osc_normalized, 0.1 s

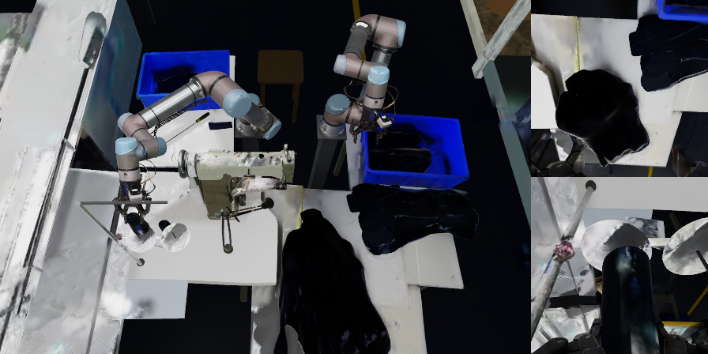R 737 -636 647, 70 0 -72, 0 100 0, 54. L 372 287 653, 49 -1 -87, 2 100 0, 88. Camera 1272 -132 2087, -45 0 -89, -2 100 1

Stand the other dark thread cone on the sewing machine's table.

[-0.042, -0.017, 0.001, 0.000, 0.000, 0.000, 0.69, 0.000, 0.000, 0.000, 0.000, 0.000, 0.000, -1.00]
